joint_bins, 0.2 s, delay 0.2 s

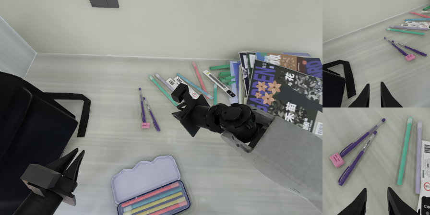R joints -22 -39 55 105 -34 -41 7, 508 1 74, 41 58 -71, 83 -56 2, 26. L joints -45 53 -9 -134 26 11 -25, 349 241 159, 90 -20 -39, -29 -93 -21, 14. Camera 304 37 550, 41 3 -91, 6 -100 -1

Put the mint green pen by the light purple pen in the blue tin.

122 143 128 106 125 132 118 77 128 128 128 128 128 128 128 38
